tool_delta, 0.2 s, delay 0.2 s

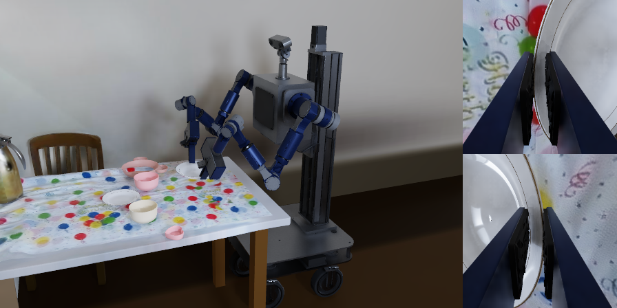R -184 751 1962, 4 80 -60, -27 58 76, 9. L -120 751 1780, -34 81 48, -28 -58 76, 7. Base. Camera 825, 0 34 94, 100 0 0

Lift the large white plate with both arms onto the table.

R514560489500500500491 L502533553500500500493 B500500498
